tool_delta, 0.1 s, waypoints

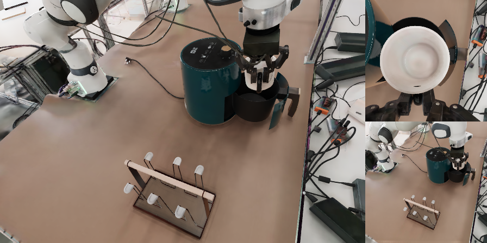R 186 403 497, 15 98 10, 96 -12 -24, 15. Camera 646, -9 75 65, 99 12 0

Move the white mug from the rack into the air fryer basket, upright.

R525507506500500502485
